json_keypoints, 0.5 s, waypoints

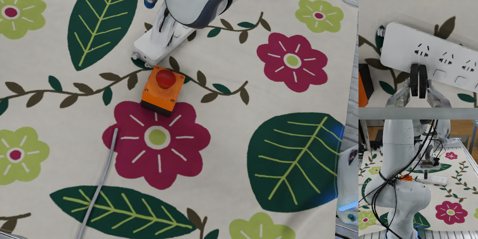R 502 -168 40, 1 0 -100, -1 -100 0, 0. Camera 390 436 729, 2 -51 -86, -93 -32 17
{"arm": {"points": [501.5, -168.5, 160.2, 502.4, -158.2, 40.2, 502.2, -178.2, 40.1]}}

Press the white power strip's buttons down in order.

{"arm": {"points": [494.9, -188.4, 187.4, 495.1, -177.9, 67.4, 494.9, -198.5, 67.4]}}
